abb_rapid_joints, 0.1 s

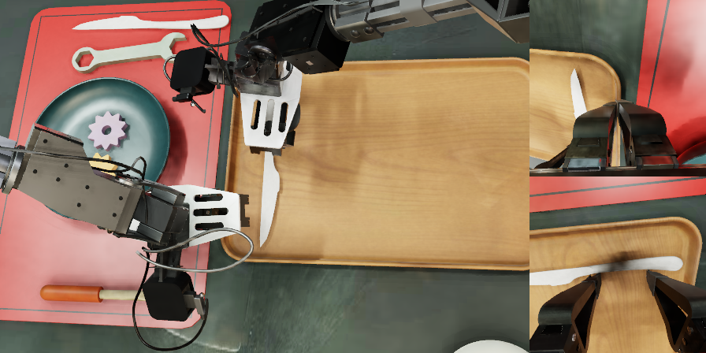R joints -14 23 13 1 45 -12, 106 -39 16, 1 14 -99, 100 -6 0, 59. L joints -10 24 15 21 44 66, -17 22 17, 20 -21 -96, 1 98 -22, 5. Camera -251 -205 841, 32 20 -93, 7 -98 -19
T_ROB_R: MoveAbsJ [-13.7,23.1,12.9,1.0,45.0,-11.6], vmax, fine, tool0;
T_ROB_R: g_MoveTo 59.3;
T_ROB_L: MoveAbsJ [-10.3,23.9,14.7,20.9,44.5,66.3], vmax, fine, tool0;
T_ROB_L: g_MoveTo 5.1;

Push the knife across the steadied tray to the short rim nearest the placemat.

T_ROB_R: MoveAbsJ [-12.3,25.3,7.7,0.6,46.3,-9.9], vmax, fine, tool0;
T_ROB_R: g_MoveTo 60.6;
T_ROB_L: g_MoveTo 0.0;
